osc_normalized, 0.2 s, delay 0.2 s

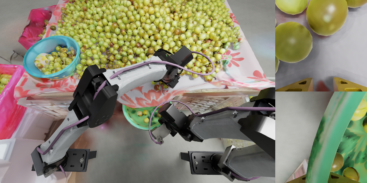R 172 -125 291, 24 23 -94, 68 65 33, 8. L 369 -149 390, 32 -27 -91, -65 -76 -1, 18. Camera 54 2 923, 42 1 -91, 2 -100 -1

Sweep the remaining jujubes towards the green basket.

[0.000, 0.000, 0.000, 0.000, 0.000, 0.000, 1.00, -0.123, 0.128, 0.017, 0.102, 0.099, -0.052, 0.62]
